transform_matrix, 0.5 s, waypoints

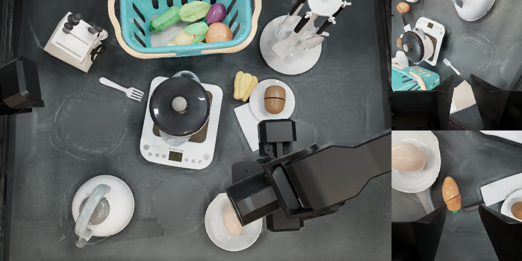R -121 -136 71, 3 0 -100, 100 0 3, 50. L 11 270 183, 2 -42 -91, -17 89 -42, 25. Camera -110 9 706, 12 -1 -99, -6 -100 0
right matrix: 0.002 1.000 0.027 -0.121 1.000 -0.003 0.003 -0.136 0.003 0.027 -1.000 0.071; gripper: 0.050
left matrix: -0.985 -0.168 0.025 0.011 -0.163 0.894 -0.418 0.270 0.048 -0.416 -0.908 0.183; gripper: 0.025

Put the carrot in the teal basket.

right matrix: -0.181 0.984 0.000 -0.139 0.984 0.181 0.000 -0.136 0.000 0.000 -1.000 0.071; gripper: 0.051
left matrix: -0.986 -0.168 0.024 0.011 -0.162 0.894 -0.417 0.270 0.048 -0.415 -0.909 0.183
